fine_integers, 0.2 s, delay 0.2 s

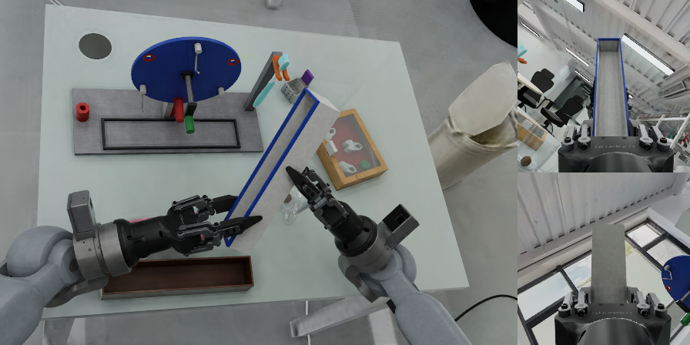R 464 -89 259, 44 75 50, 79 -5 -61, 52. L 419 -49 198, 16 -94 29, -79 5 61, 52. Camera 161 195 880, 40 -33 -86, -13 -94 31
46351,-8908,25903,-11148,-1460,-11824,5198,41856,-4850,19759,12483,-4627,8941,5199

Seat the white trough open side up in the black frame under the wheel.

46316,-8859,25896,-11144,-1431,-11768,7192,41845,-4842,19645,12513,-4581,8896,3812
